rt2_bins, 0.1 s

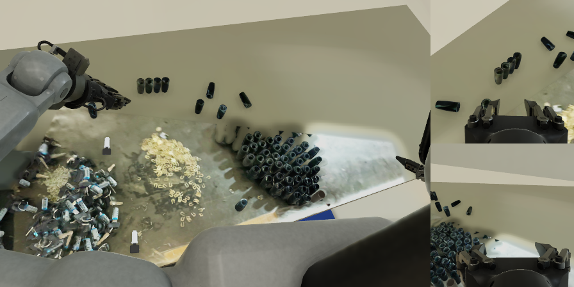R 294 -459 240, 76 30 -58, 37 -93 0, 89. L 527 243 110, 44 -47 -76, -66 -75 8, 45. Camera 2 202 869, 44 -23 -87, -11 -97 20

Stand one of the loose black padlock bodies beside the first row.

0 128 128 128 128 128 128 0 129 130 126 130 129 128 130
